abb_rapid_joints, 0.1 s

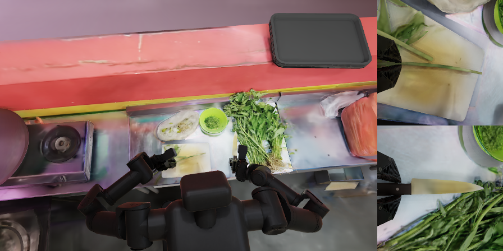R joints 16 -51 24 -126 -87 26 -63, 301 -256 48, 43 -10 -90, -22 -98 0, 22. L joints -17 54 -48 -126 19 56 -28, 323 115 60, 16 -46 -87, -95 -32 0, 5. Camera 23 41 1424, 36 -2 -93, -10 -99 -1
T_ROB_R: MoveAbsJ [16.2,-51.0,23.8,-126.1,-86.5,25.9,-63.2], vmax, fine, tool0;
T_ROB_R: g_MoveTo 22.1;
T_ROB_L: MoveAbsJ [-17.1,54.1,-48.2,-125.7,18.9,56.2,-27.7], vmax, fine, tool0;
T_ROB_L: g_MoveTo 4.6;

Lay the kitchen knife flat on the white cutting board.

T_ROB_R: MoveAbsJ [15.3,-47.8,27.1,-128.0,-84.3,26.5,-66.9], vmax, fine, tool0;
T_ROB_R: g_MoveTo 15.2;
T_ROB_L: MoveAbsJ [-9.7,53.2,-37.6,-130.8,27.1,63.0,-18.1], vmax, fine, tool0;
T_ROB_L: g_MoveTo 0.8;
